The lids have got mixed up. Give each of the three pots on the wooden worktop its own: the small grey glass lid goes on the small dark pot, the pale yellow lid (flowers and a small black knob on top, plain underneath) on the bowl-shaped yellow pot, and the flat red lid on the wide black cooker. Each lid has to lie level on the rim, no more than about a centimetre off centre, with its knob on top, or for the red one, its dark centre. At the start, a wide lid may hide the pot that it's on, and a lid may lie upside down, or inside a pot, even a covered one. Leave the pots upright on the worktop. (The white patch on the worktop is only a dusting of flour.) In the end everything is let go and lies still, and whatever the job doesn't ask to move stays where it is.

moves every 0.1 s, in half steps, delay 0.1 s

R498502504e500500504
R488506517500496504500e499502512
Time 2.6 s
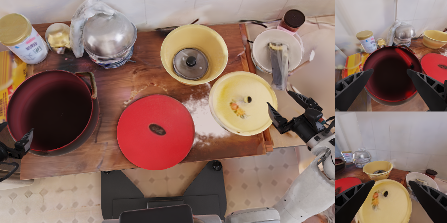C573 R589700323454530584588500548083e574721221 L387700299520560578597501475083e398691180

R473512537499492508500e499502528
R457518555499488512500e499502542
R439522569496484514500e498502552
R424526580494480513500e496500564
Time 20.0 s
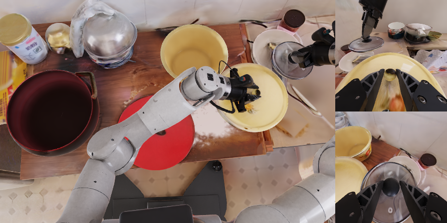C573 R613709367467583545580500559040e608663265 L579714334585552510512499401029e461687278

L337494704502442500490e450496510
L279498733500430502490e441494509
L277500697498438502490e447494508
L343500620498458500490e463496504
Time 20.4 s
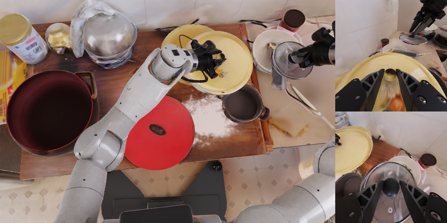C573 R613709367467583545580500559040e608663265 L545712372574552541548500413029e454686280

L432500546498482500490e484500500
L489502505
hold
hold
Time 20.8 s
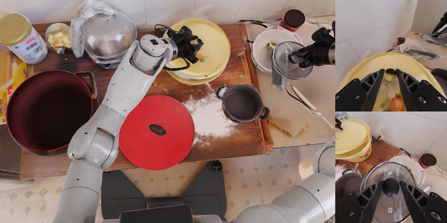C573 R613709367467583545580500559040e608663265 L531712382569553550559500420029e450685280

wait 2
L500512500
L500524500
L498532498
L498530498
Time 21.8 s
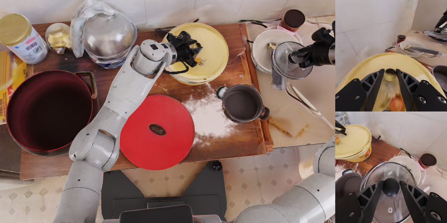C573 R613709367467583545580500559040e608663265 L530719382569553550559499420029e450688279

L500508500502500500515
L500504498502500500515
L500502498500500500512
L498506500
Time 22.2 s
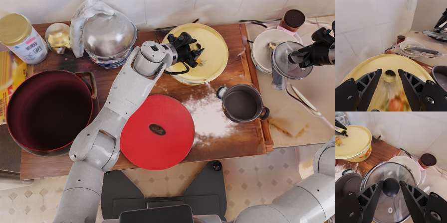C573 R613709367467583545580500559040e608663265 L531719382569551551559500419041e450688279

L496508502
L496508502
L498504500
L493494493
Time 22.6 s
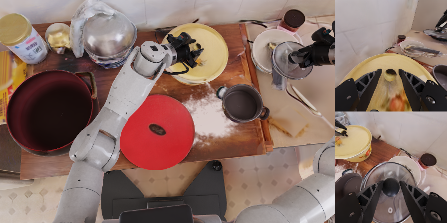C573 R613709367467583545580500559040e608663265 L530719382569552551559500420042e450688279

L485486488
L483480488
L485480488
L485478488
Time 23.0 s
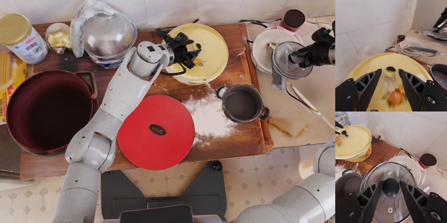C573 R613709367467583545580500559040e608663265 L528717380569552550559500419042e446690278

L483480488
L483478488
L483480488
L491486493
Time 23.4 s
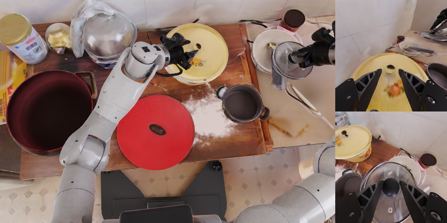C573 R613709367467583545580500559040e608663265 L524713377569552550559500419042e442691277

L498494498
hold
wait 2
R488502497502494498490e503500494
R461512489503476494490e507500489
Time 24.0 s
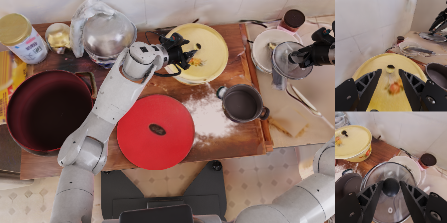C573 R613709367467583545580500559040e608663265 L524712377569552550559500419042e441692276

R425530471503452490490e510498485
R392550445501434490490e513498479
R375566417497424492490e515498474
R374578392492422497490e513498475
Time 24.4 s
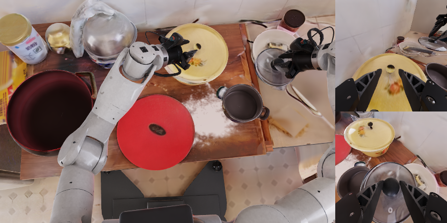C573 R595715360456583533552494585040e610663261 L523712377569552550559500419042e441692276

R385574382491430505490e513498475
R412560391491446507490e511498477
R449538425493466505490e508498485
R480516467496486502490e503498494
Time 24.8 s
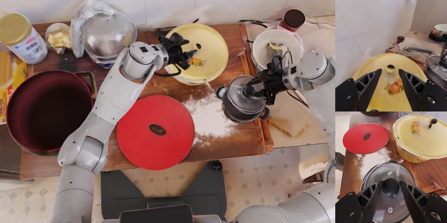C573 R573728339444583507510499600040e613663257 L523712377569552550559500419042e441692276

R499504492
hold
hold
hold
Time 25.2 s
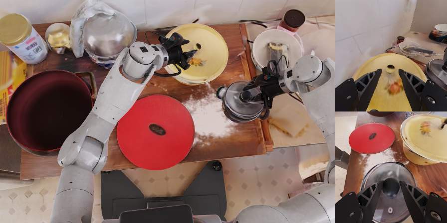C573 R572729336444583504506500600040e613663257 L523712377569552550559500419042e441692276

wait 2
R500512500
R500524500
R500532498
R500530498
R500522500
